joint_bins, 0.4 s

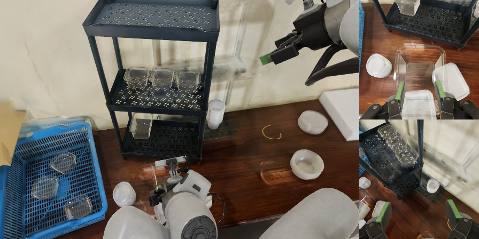R joints 23 -54 -33 -139 6 122 -48, 421 -348 521, 52 48 -71, 67 -74 0, 90. L joints -2 -68 -87 -159 -44 142 -49, 233 -36 199, 66 8 -75, 10 -99 -2, 53. Camera -117 -2 925, 64 -12 -76, -18 -98 0

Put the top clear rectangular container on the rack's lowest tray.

128 128 128 128 128 128 128 255 164 154 121 133 119 168 163 255
